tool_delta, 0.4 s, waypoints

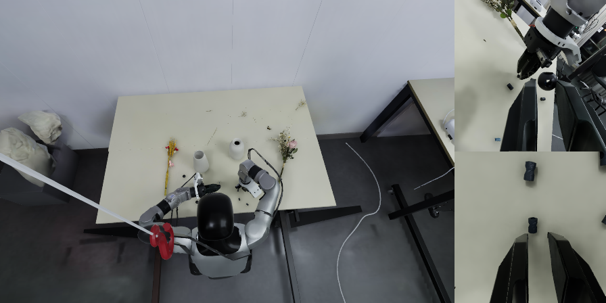R 95 1141 377, 9 99 -10, -77 0 -64, 14. L -48 1052 357, 96 9 25, 25 -63 -74, 14. Camera 1160, 0 89 46, 100 0 0

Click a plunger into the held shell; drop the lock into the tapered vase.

R502497505501500500501 L500500500500500500486
